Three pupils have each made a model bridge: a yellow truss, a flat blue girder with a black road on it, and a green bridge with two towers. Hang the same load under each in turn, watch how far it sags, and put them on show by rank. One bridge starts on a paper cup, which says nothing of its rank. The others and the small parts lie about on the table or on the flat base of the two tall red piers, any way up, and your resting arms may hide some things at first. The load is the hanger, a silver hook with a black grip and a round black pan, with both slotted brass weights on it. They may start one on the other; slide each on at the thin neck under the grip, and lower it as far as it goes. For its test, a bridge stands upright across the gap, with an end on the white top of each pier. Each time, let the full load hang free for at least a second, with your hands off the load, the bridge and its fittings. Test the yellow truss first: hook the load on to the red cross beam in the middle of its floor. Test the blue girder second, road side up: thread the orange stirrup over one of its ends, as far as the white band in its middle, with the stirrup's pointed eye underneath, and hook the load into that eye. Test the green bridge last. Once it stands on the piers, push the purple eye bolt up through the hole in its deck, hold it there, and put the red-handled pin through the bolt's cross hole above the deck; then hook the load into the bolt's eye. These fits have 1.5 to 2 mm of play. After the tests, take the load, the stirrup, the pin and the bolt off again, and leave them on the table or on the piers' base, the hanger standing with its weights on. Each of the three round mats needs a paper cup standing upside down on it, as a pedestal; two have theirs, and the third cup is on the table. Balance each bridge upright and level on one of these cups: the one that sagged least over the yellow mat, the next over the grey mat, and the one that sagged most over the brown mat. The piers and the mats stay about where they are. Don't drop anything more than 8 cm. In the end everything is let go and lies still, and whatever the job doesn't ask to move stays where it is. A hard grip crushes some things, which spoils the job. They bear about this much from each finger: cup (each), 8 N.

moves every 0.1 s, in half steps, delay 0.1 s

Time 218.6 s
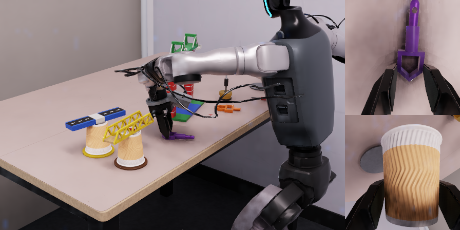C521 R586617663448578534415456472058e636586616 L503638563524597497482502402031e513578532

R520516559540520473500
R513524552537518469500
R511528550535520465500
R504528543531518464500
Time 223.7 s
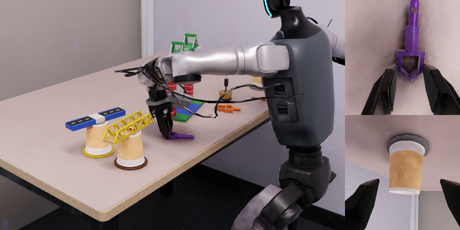C521 R589622666480577561408507461077e635588617 L503638563524597497482502402031e513578532

R482524411457440474495
R480528410455440474495
R483532419459444474495
R486532425461450474495
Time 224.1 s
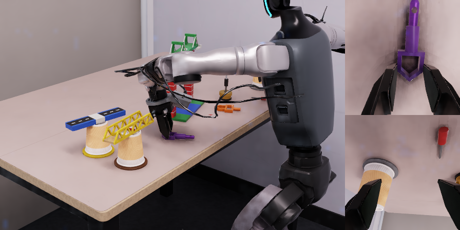C521 R586625654476589537426508433071e635580620 L503638563524597497482502402031e513578532

R492526444469464477495
R500522460476474481495
R508518475484488488495
R508512487491496493495e495488503
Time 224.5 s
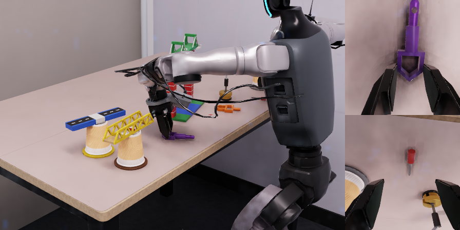C521 R582628643480597513449501414064e629575625 L503638563524597497482502402031e513578532

R508506499496502497495e500488500
R502500502500504500495
R500500502500502500495
R497496504500502500495
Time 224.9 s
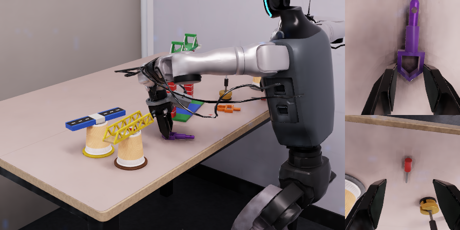C521 R584630642482598510449500414059e628574625 L503638563524597497482502402031e513578532

R500500500498502500495
R504502499498502500495
R502500498500500500495
R498498502500500502495
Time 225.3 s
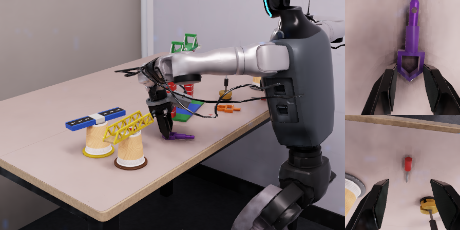C521 R584630642482598511449500414051e628574625 L503638563524597497482502402031e513578532

R498498502500500502495
R500500502500500500495
R502500500502500500495
R500500500500500500495
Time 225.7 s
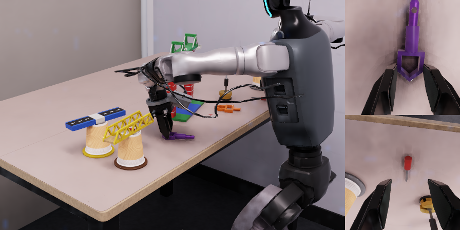C521 R584629642482598510449500414045e628574625 L503638563524597497482501402031e513578532

R500500502500500500495
R498500502500500500495
R504502499500500498495
hold
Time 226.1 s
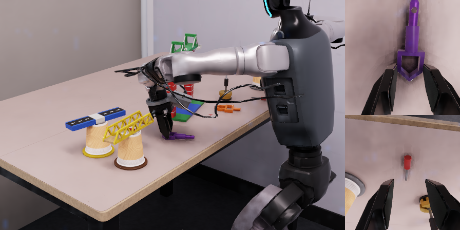C521 R583629642481598510449499414039e628574625 L503638563524597497482501402031e513578532

hold
R498498502
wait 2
R498514502
R498528502500502500500
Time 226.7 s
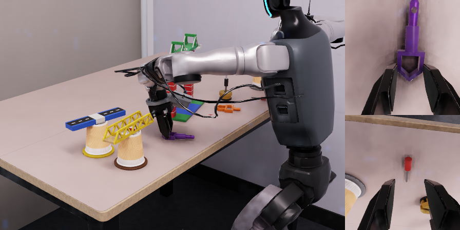C521 R584630642482598511449500414037e628574625 L503638563524597497482501402031e513578532

R502532500
R506532499
R504528501
R502526500
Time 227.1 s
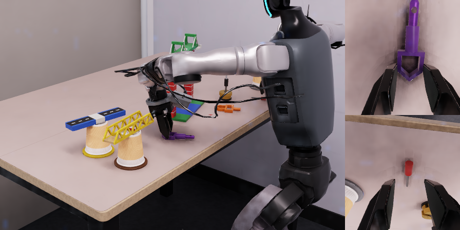C521 R583634642481598511448500414037e628577625 L503638563524597497482501402031e513578532

R504520501
R504518499
R502518498
R500520498
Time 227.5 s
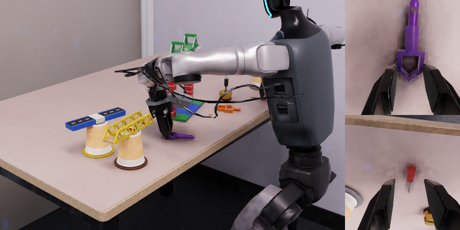C521 R583637643482598511448500415037e628579625 L503638563524597497482501402031e513578532

R500518498
R502512498498502500463
R502506498498502500463
R502504498500502500477
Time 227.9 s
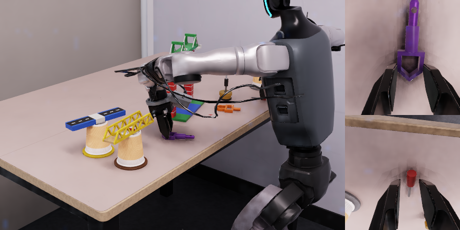C521 R583639643482598511447500415017e627581625 L503638563524597497482501402031e513578532

R503504496500500500491
R503504496498500500491
R503504496498500500491
R503504496
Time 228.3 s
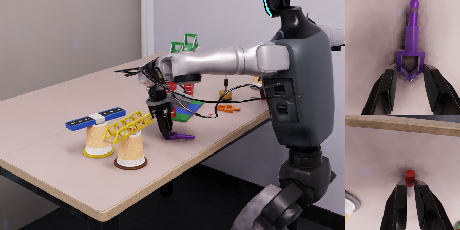C521 R583639643481597512447500415010e628581625 L503638563524597497482501402031e513578532

R502504498
R503504496
R503502496
R502502498
R503504496
R503504496
hold
R502502498
hold
R502502498
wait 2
R502488498 L502486500
R502476498 L502474500
R500464498 L500464502
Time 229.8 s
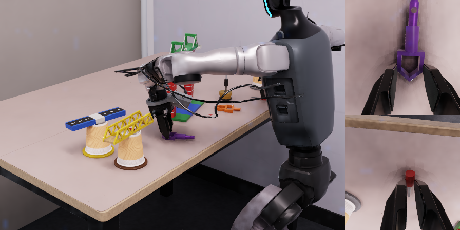C521 R584639642482598511447500415010e628580625 L503638562524597495482500402031e513577531

R490458501 L499458510
R492470501 L499470508
R492482501 L499482508
R494490501 L499490506
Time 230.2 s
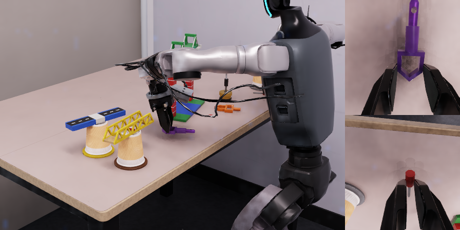C521 R584634642482598511447500415010e628577625 L503634562524597495481499402031e513575530

R494492501 L497490508
R495492503 L497490508
R495492503 L497490508
R494494503 L497492506
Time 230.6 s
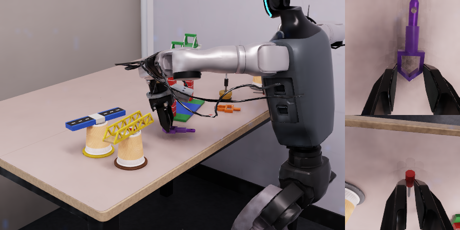C521 R584634642482598511447500415010e628577625 L503633562524597495482500402031e513575530

R496496501 L497496504
L498498502
L500498502
hold
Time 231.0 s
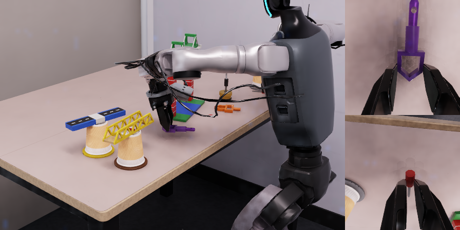C521 R583633642481598511447500415010e628576626 L503633562524597496482501402031e513575530

R484492484493502505491 L510492518508492497490
R466482469488502511491 L520486531515484492490
R441466445481506520491 L540474558531468482490
R428454434476510525491 L553468580542456474490
R419440426472514528491 L558466589549448468490
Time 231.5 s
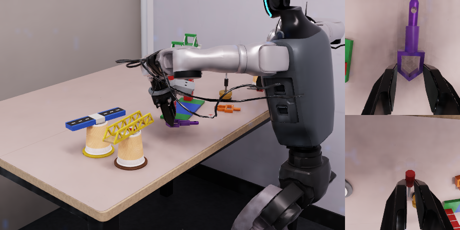C521 R576629637474596506446491417010e627575626 L507630569529595511495513401031e514574527

R417432428472514530491 L559472587551446467490
R419428432472516528491 L554478578551444467490
R420426436472516526491 L548480575551444467490
R423424441472516524491 L543484571551444467490
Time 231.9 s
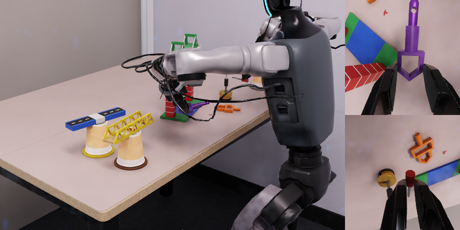C521 R561616626457590497444470423010e623571628 L515625583536579549532539414031e515574521

R427426443471516520491 L537484566551444467490
R429428446469516518491 L530486561551444467490
R427428447469518518491 L526486558553444469490
R426434451468518516491 L519488555553444469490
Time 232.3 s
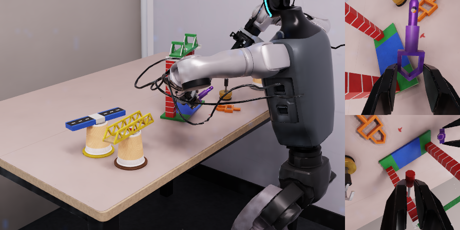C521 R546600617442581488445451433010e615572632 L521623594525553581567551446031e517578518

R420434454470520516491 L519486553551446469490
R421450459470520516491 L509484550551444469490
R422464463472520514491 L506482547551444469490e513584524
R437486475480516511491 L496482544553444469490e522592529
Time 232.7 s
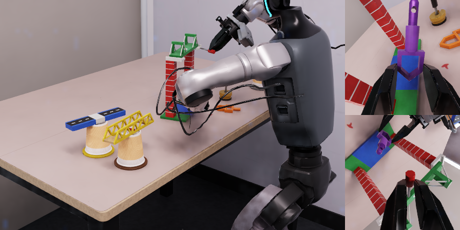C521 R532589607432571480446433448010e602576635 L523622603501523597588546488031e518588520

R448494485488512511491 L488476545553444471490
R468500498495508507491 L476470543552442473490
R482496499499504506491 L472470539552442473490
R492492503 L465472532548448476490
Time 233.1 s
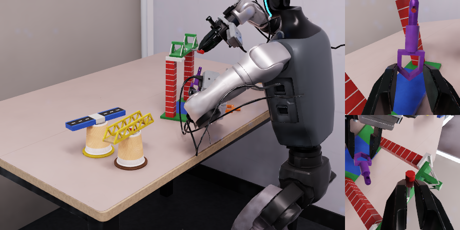C521 R525588604428566479446428457010e594578635 L521620612468497595592524532031e523603528

R494492499 L462474527541452479490
R494492499 L465478517532462484490
R494492499 L472482512526470487490
R496494499 L485480504517484494490
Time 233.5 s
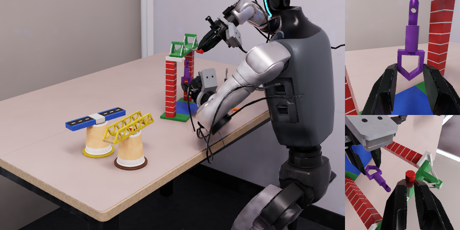C521 R525588604428566479446427458010e594578635 L514616617441483579580502560031e530612538

R498496500 L498476502510494497490
L506480501
L512484502
L512492502
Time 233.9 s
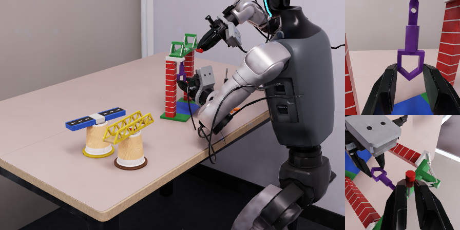C521 R524588604427565480446427457010e594578635 L512614617436481574576498565031e531613540

L512492502
L512494502
L512494502
L510496501
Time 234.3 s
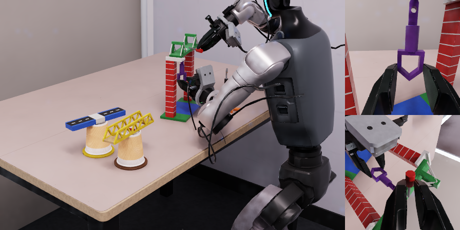C521 R524588604427565480447427457010e594578635 L512613617436480574576497565031e531613540

L508498501
L506498501
L504500501
hold
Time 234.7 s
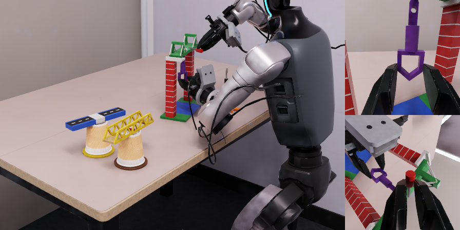C521 R524588604427565480447427457010e594578635 L512613617437479575577497564031e531613540

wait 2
L504496501
L506490499
L506484499
L506482501
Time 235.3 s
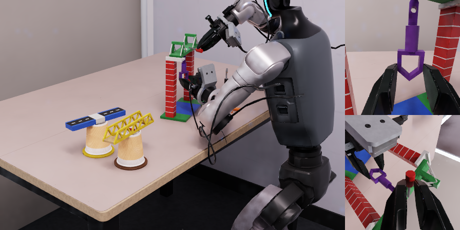C521 R524588604427565480447427457010e594578635 L514612617437480575577497564031e531613540

L502488500
L500494500
L496496499
L496498501
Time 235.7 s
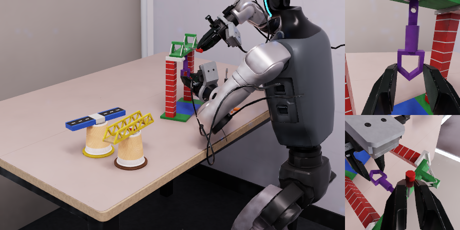C521 R524588604427565480447427457010e594578635 L514610617437479575577497564031e530612540

L496498501
L496498501
hold
hold
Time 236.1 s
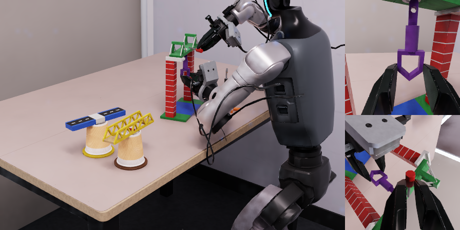C521 R524588604427565480447427457010e594578635 L514610617437479575577497564031e530612540

hold
hold
hold
L496504499
L494510501
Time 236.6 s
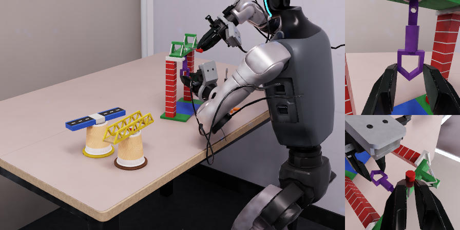C521 R524588604427565480447427457010e594578635 L514610617437480575577497564031e530612540

L496510501
L498504500
L502496500
L502496498
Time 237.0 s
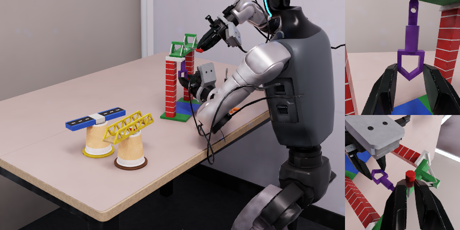C521 R524588604427565480447427457010e594578635 L513611617437480575576498564031e530612540

L504496501
hold
hold
hold
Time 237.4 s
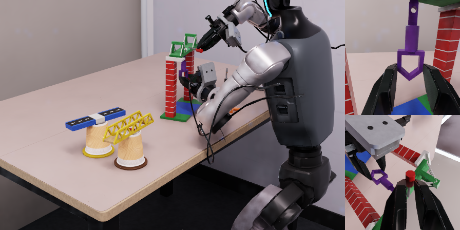C521 R524588604427565480447427457010e594578635 L513611617437480575577498564031e530612540

hold
L502496500
L500494500
L500490500
L500486500
L498488498
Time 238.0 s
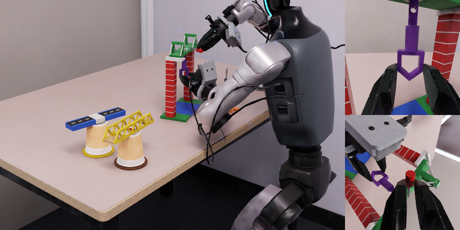C521 R524588604427565480447427457010e594578635 L514610617437479575577497564031e530612540

L498490500
L498494500
L498496500
hold
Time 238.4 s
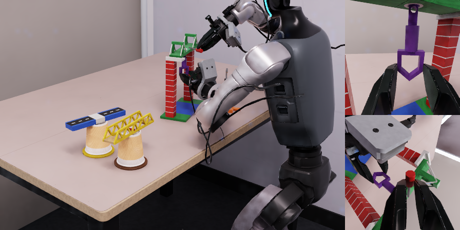C521 R524588604427565480447427457010e594578635 L513608617437480575577497564031e529611540

hold
R495502503 L498492498
R493504505 L500486500
R495506507 L500486500
R495506505 L500488500500502500490
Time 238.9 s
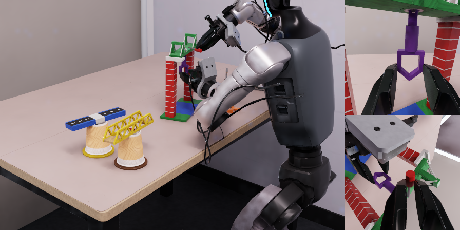C521 R524587605427565479447427457010e593579634 L513607617437480575577497564031e528611540

R495508505502500500491 L500486498
R497510506 L500490500
R497508508 L500488500
R495508509 L498486500500502500490
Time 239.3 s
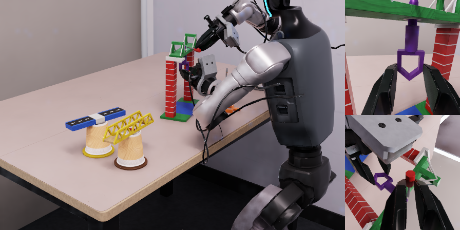C521 R523588605426564480448426457010e593579634 L513605617438480576578497563031e527610539

R495506509 L500488500
R497506506 L500494500
R500504502
R500504500
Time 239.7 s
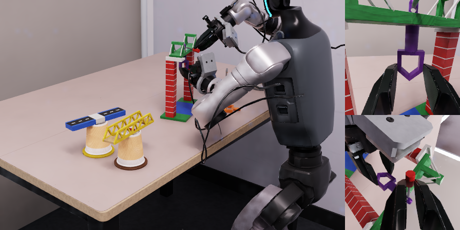C521 R522588607426564480448426457010e593579634 L513604617438480576578497563031e527609539

hold
hold
hold
hold
hold
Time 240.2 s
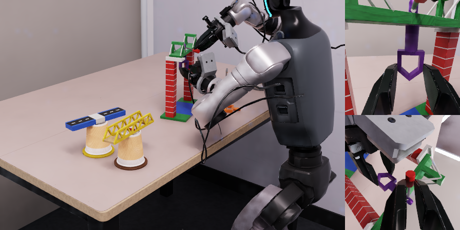C521 R522588607427565480447427457010e593579634 L513604617438480576578497563031e527609539

hold
R500500502
R499498504
R497498508
R492498511
R493498509
R495498507
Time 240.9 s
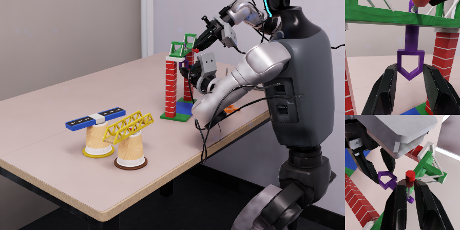C521 R521588608427565480447427457010e593579634 L513604617438480576578497562031e527609539

R497500504
hold
hold
hold
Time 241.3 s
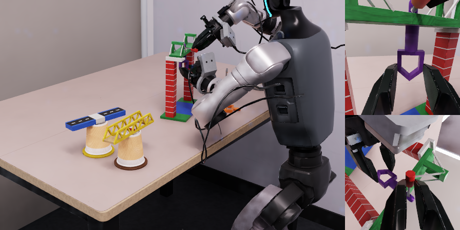C521 R521588609427565480447427457010e593579634 L513604617438480576578497562031e527609539

hold
R495498505
R492498511502502500491
R493500509
R493500509502504502491
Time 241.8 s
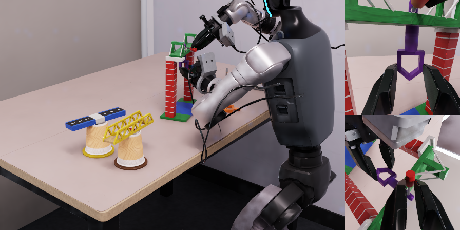C521 R520588609427565480447427457010e593579634 L513604617438480576578497562031e527609539

R490500511
R493500509
R492500511502502500491
R490498511502504500491
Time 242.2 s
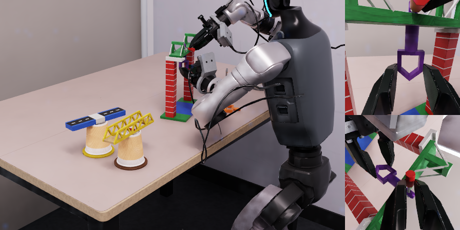C521 R519588611426564482447427457010e592579634 L513604617438480576578497562031e527609539

R493498509
R495500505
hold
hold
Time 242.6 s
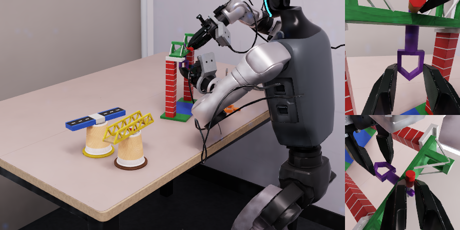C521 R518588612425564483447427458010e591578634 L513604617438480576578497562031e527609539

hold
hold
R500500500500500500515
R500500500500500500515
R512490504500500500512
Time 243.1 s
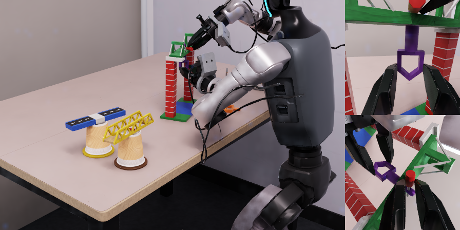C521 R518588612425564483446427458016e591578634 L513604617438480576578497562031e527609539

R523480509
R533468513
R535466507
R533470507 L500504500
